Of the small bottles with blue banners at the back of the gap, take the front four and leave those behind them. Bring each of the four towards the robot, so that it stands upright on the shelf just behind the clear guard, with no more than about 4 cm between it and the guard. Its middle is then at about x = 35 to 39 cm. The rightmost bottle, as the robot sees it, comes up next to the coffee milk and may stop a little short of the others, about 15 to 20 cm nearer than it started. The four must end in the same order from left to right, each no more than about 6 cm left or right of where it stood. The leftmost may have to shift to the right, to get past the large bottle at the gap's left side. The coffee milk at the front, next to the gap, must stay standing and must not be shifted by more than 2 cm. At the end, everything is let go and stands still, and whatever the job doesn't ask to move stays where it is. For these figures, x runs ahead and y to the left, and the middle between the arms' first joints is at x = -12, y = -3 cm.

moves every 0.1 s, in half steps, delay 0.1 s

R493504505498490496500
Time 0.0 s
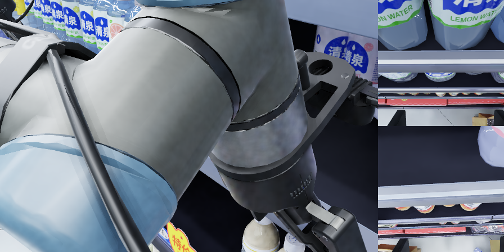C528 R525576328536589528560501420087 L411576472536589529562500421088

R488506511496480489500
R475512524492462478492
R469516532488450470492
R455524543482432459485
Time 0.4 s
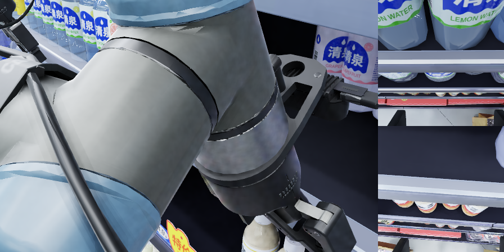C528 R522577331539587531571493430083 L411576472536589529562500421088

R448526548478422451492
R442530556473414442484
R443530557470416439491
R442532558468418435483
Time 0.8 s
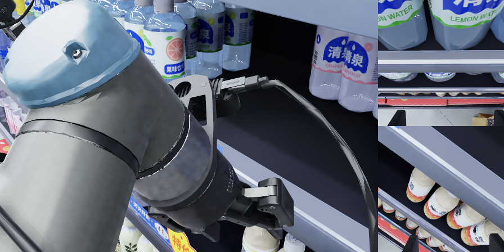C528 R513583340548578540588459475067 L411576472536589529562500421088

R442530558466422434492
R442530558465424430485
R443530560463426428493
R445530561460430426493
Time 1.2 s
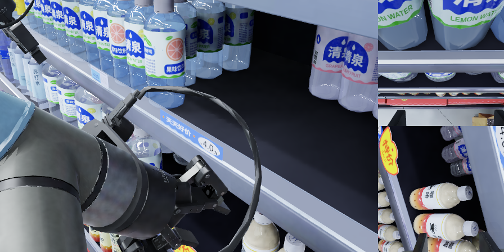C528 R502588350557565551561426528051 L411576472536589529562500421088

R445532561458434425500
R445530564458440422500
R446532562459442420500
R446530562458448416500
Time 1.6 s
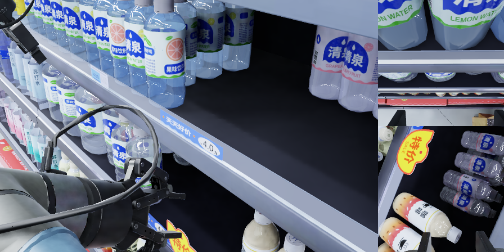C528 R492594362562550560502422563047 L411576472536589529562500421088

R446532562456450415500
R448530563456456415500
R452530562456460418500
R457526553463470426500
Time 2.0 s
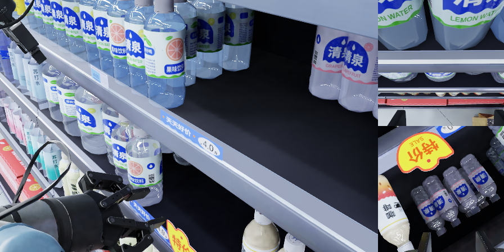C528 R483600373565534568446456572047 L411576472536589529562500421088

R463524545468476435500
R473516532478484454500
R481512523483488468500
R491504511491496485500
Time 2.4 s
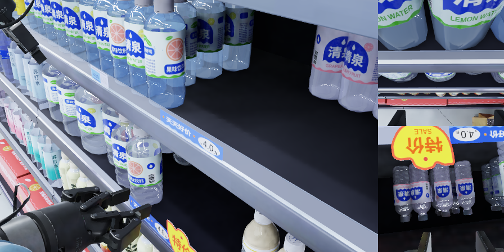C528 R477604381565522573426495567047 L411576472536589529562500421088

R496502505495498493500
hold
hold
hold
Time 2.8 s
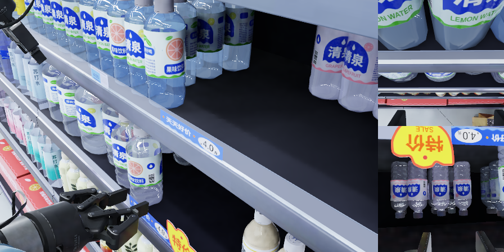C528 R476604382565521573425500566047 L411576472536589529562500421088

hold
R509500508499504502500
R516500518496506505500
R525500526495506503500
R525500526495504503500
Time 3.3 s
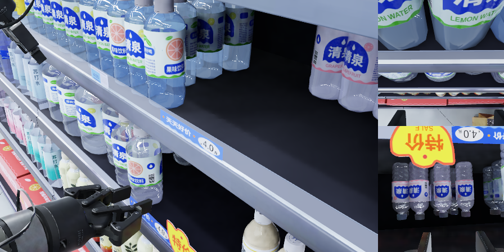C528 R478604384566523571427499568047 L411576472536589529562500421088

R529498524
R529498524
R531500523500502497500
R529500521503500497500
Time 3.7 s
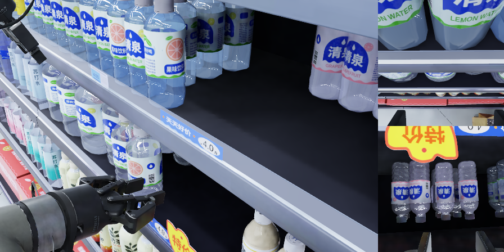C528 R483603388567525570428499569047 L411576472536589529562500421088

R530500520504500495500
R533500519505498494500
R540500520506498492500
R545500521508496491500
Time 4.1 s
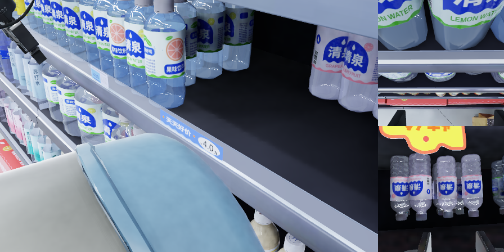C528 R489603392568521571428499569047 L411576472536589529562500421088

R568498527510496488500
R587498533513496485500
R622498540511502486500
R638500543509506489500
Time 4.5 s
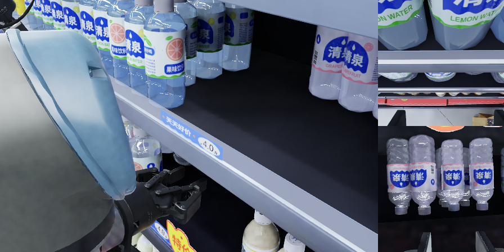C528 R502603397567511573426500568047 L411576472536589529562500421088

R648500546510516503500
R642500544515522513500
R630500540517526517495
R623504533515526513495
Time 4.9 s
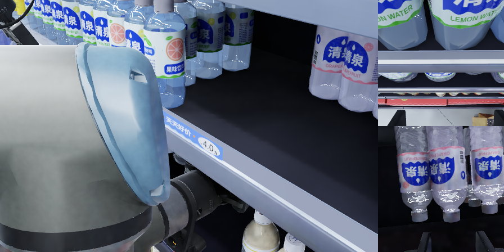C528 R528602405575507566434493575047 L411576472536589529562500421088

R595506526506516508491
R574506520502508504495
R538502510
R516500505
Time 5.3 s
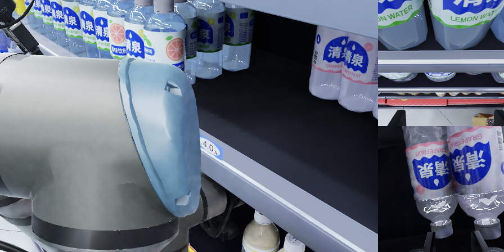C528 R545603410580508559442486580038 L411576472536589529562500421088

hold
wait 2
R513500506500496503500
R527500512502494504500
R541500516503488503500
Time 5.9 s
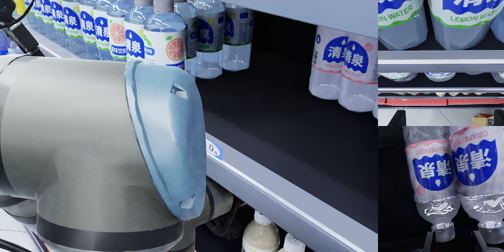C528 R548603411579509560441486580038 L411576472536589529562500421088

R543498517503484500500
R538498513500484497500
R530498511498488499500
R516500505498494499461
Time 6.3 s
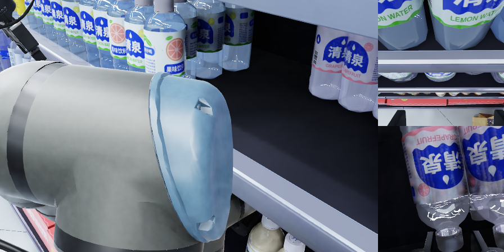C528 R555603413574508567434485574038 L411576472536589529562500421088

R506502502500498500461
R500502500500500500463
R500502500500500500473
R500502500500500500473
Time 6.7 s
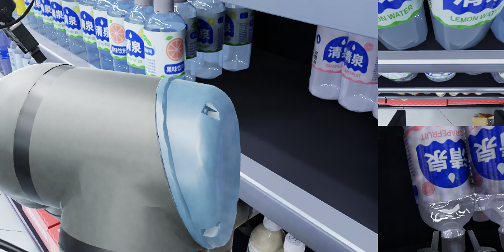C528 R556603414573508568433485573026 L411576472536589529562500421088

R500502500500500500473
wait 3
R498498499
R495494496501500498490
R486494486500508497490
R478494477500518497490
R470494470500526500490
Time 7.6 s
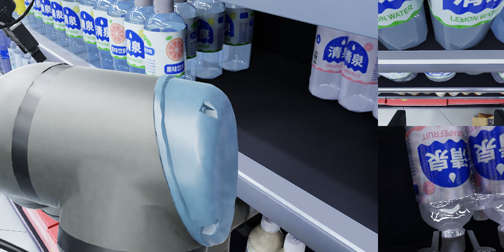C528 R555602412575507566435486575026 L411576472536589529562500421088

R467494468500528500490
R452494461503536500490
R438494452503544500490
R434492454503540500490
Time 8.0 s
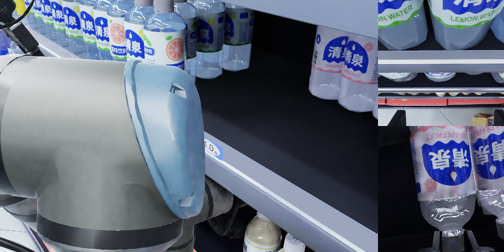C528 R548602406587507550452486586024 L411576472536589529562500421088

R439494461500530500490
R443494466500514500490
R440496463502506501490
R440494453502496501490
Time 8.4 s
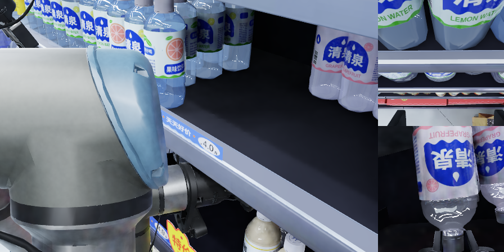C528 R536602399594507534467486593024 L411576472536589529562500421088

R441494446502490501490
R457496452502490501490
R472498462502494501490
R489504478
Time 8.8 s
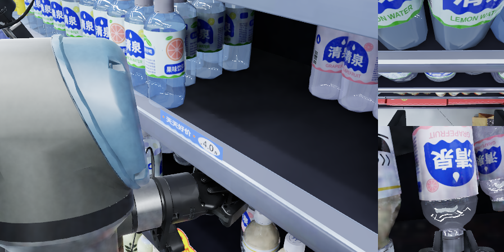C528 R527602390592508539463486592023 L411576472536589529562500421088

R496510489
R501508498
hold
hold
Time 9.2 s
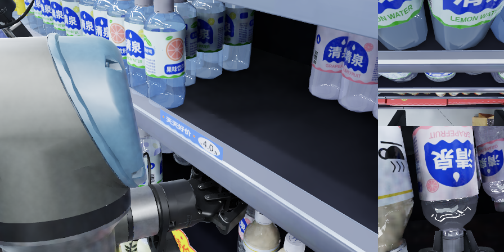C528 R526603388592508539463485591023 L411576472536589529562500421088

hold
R500500500500500500524
R499500502500498500524
R488500508493494496526
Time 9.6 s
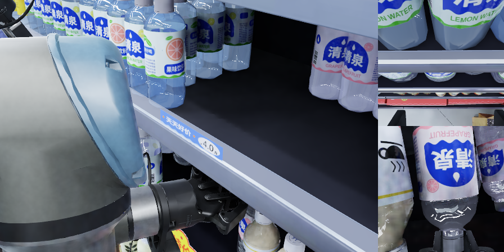C528 R526603388592508539462485591027 L411576472536589529562500421088

R479500513484490495519
R468498523481488492508
R464498528481488492500
R471496533488492493500
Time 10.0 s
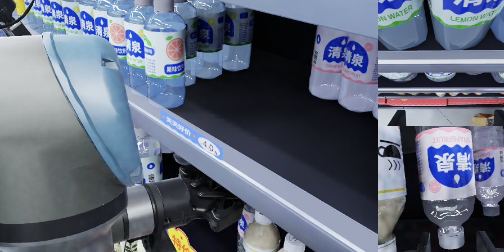C528 R522603391590508544457495590050 L411576472536589529562500421088

R479498535491496495500
R494498536
R501500537498502499500
R516500544501506498500
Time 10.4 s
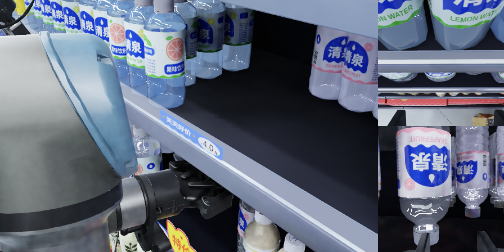C528 R519602397589508546454501589050 L411576472536589529562500421088

R528500548501508498500
R554500560503514500500
R571500568502518501500
R569500561500518500500
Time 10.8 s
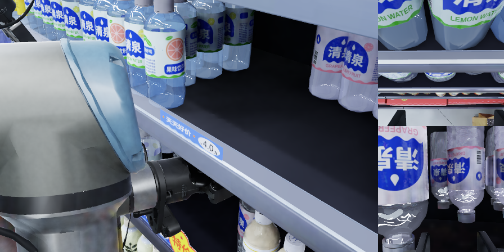C528 R525603407591507540460500592050 L411576472536589529562500421088

R554500547500514500500
R529500524500508500500
R514500509
hold
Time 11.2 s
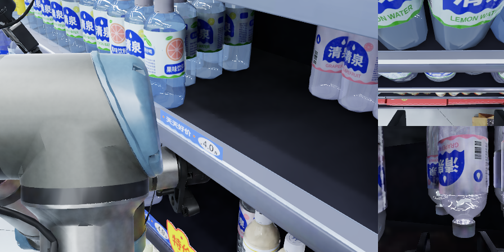C528 R534603415594508532467500595050 L411576472536589529562500421088

hold
hold
R512498510501504498500
R525498520501506498500
R539498532500512500500
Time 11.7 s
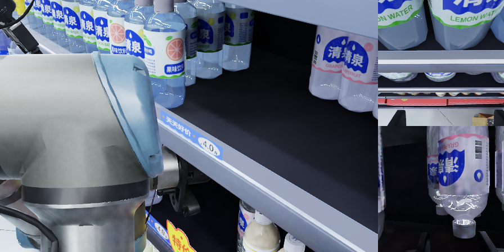C528 R535603416595507531469500595050 L411576472536589529562500421088

R545500534500514500500
R538500529500514500500
R528502520500510500500
R511502509499504502460
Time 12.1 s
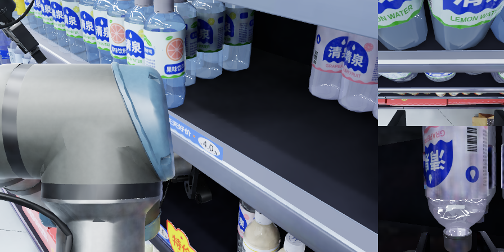C528 R542602421597507524476500597050 L411576472536589529562500421088

R505502504500502500460
R500500500500500500460
R500498500500500500466
R500500500500500500471
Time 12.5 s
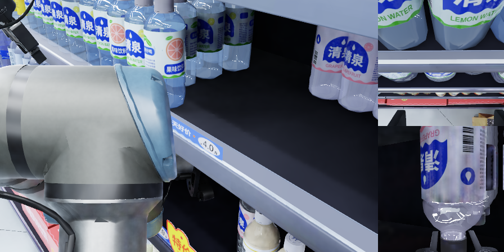C528 R544603422597507522478500598028 L411576472536589529562500421088

R500500500500500500471
R500498500500500500471
hold
hold
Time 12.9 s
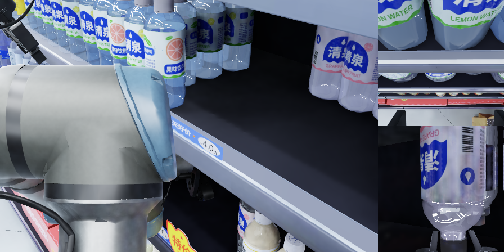C528 R543603422597507522478500597028 L411576472536589529562500421088

hold
R497496500501500498490
R494492498501500496490
R479492488500494497490
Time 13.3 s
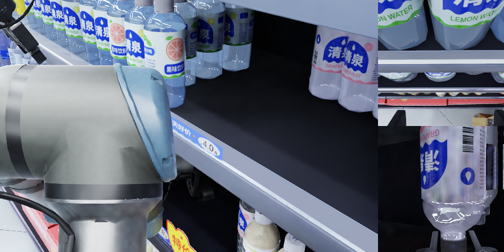C528 R543602422597507522478500597028 L411576472536589529562500421088

R465496479498486499490
R438498462499478502490
R421496448502472501490
R404498434500472503490
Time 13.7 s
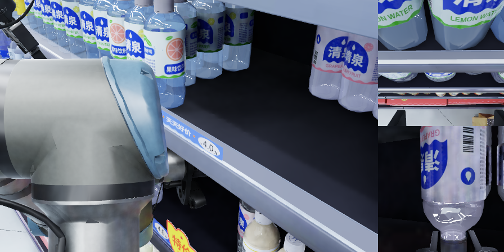C528 R536601417595506531469501595028 L411576472536589529562500421088

R402496430500472503490
R409496428500476500490
R419492426500478500490
R439494432500484500490
